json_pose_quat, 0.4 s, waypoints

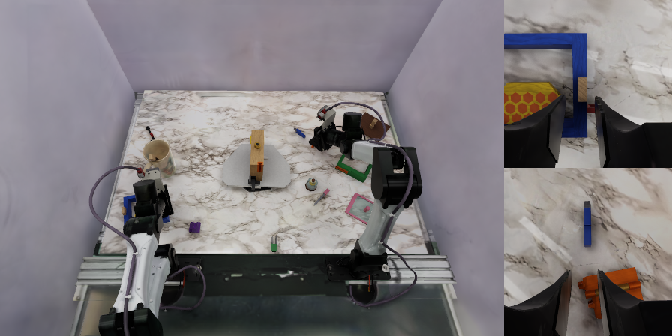R 487 -210 48, 64 58 -50, 68 -74 1, 29. L 203 346 56, 69 17 -71, 24 -97 0, 31. Camera -162 46 951, 50 -1 -87, -1 -100 1
{"right": {"position": [0.487, -0.210, 0.048], "rotation": [0.177, -0.805, -0.318, -0.468], "gripper": 0.029}, "left": {"position": [0.203, 0.346, 0.056], "rotation": [0.044, -0.917, -0.113, -0.380], "gripper": 0.031}}

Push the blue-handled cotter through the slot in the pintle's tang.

{"right": {"position": [0.503, -0.202, 0.038], "rotation": [0.176, -0.809, -0.312, -0.466]}, "left": {"position": [0.204, 0.347, 0.057], "rotation": [0.046, -0.915, -0.113, -0.384], "gripper": 0.032}}
